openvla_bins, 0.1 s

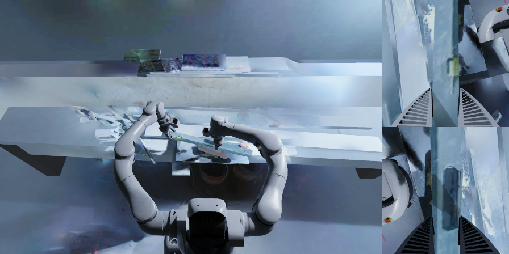R 182 120 1444, 11 44 89, 26 -88 40, 49. L -127 51 1492, 21 48 85, -25 87 -43, 50. Camera 1451, -2 -55 -83

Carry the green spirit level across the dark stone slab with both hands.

120 134 124 128 130 132 14 122 129 127 128 131 132 23
